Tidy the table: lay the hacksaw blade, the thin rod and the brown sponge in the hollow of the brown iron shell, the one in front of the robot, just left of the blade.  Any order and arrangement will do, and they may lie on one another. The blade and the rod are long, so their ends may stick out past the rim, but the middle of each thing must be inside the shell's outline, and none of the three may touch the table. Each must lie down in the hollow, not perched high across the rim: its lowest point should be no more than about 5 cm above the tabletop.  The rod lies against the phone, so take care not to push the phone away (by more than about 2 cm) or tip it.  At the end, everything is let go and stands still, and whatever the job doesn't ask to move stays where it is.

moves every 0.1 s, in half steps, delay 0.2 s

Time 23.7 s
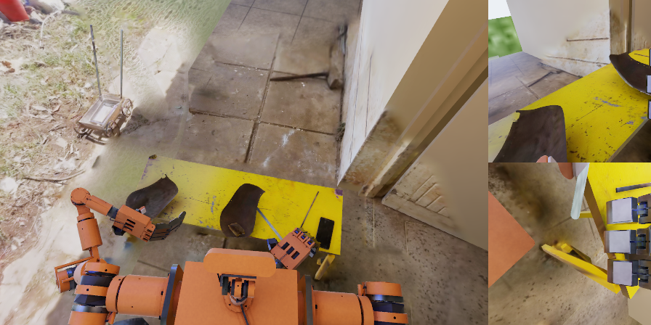C556 R556846360499600500401499515061e569804267 L399808391508536593595469504121e359793321

hold
hold
hold
hold
hold
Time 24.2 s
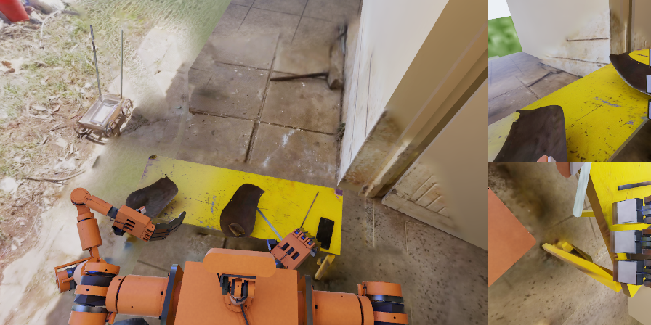C556 R556846360500600500401500515063e570805267 L399808391508536593595469504121e359793321

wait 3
R500488500
R500476500
R499462506500498500460
R499456510500496500460
R498468530500488500487
R497482547502482499478
R494490568501474497500
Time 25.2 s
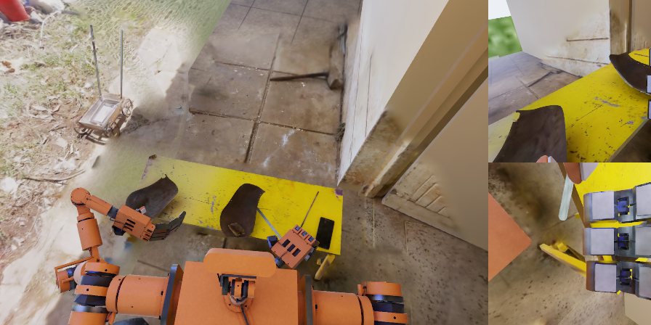C556 R556837363500600500401500511000e573806268 L399808391508536593595469504121e359793321

R494490583501468497500
R493490588502464496500
R496490589501464494500
R491492582501462494500
R487494575502458496500
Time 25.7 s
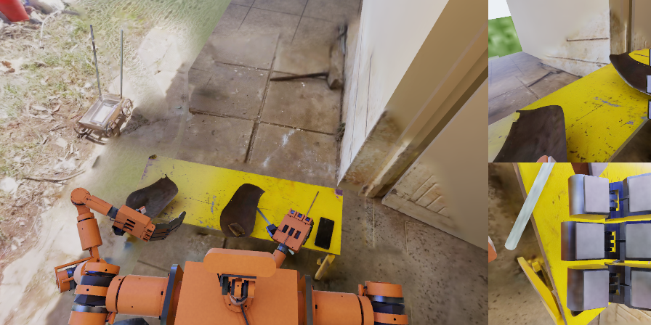C556 R554835383503600501402503482000e586808273 L399808391508536593595469504121e359793321

R481504548501454494500
R476510525501450494500
R473518499500450493500
R470524479500450493500
R471524474501454494500
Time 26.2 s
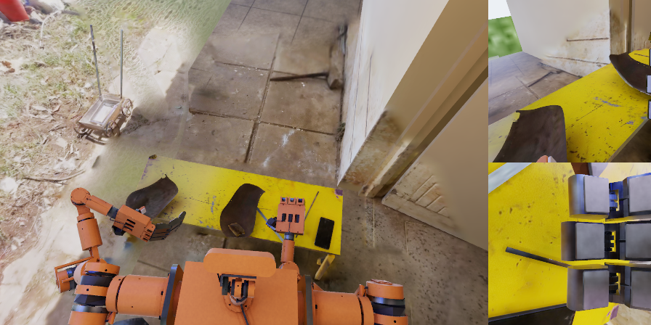C556 R548836394506600504418508443000e606808279 L399808391508536593595469504121e359793321

R476522475501460494500
R485514484501474494500e533492485
R491508489501484497500e510498479
R497502495500492500500
R498502497
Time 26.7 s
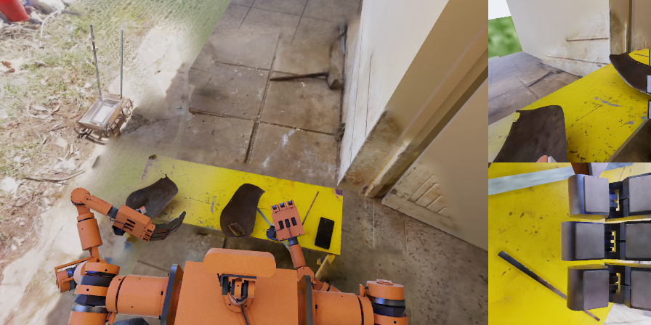C556 R542839390507599509439511422000e622806278 L399808391508536593595469504121e359793321

hold
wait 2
R493510504501498497500
R489522509
R488534510499496498500
R486540511502494499500
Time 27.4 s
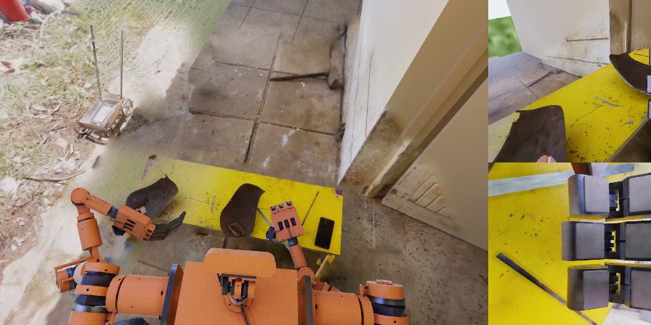C556 R541842389508599508441511420000e621806277 L399808391508536593595469504121e359793321

R493536507e478506493
R499526503e475508480
R502518499
R499516498
R500508500
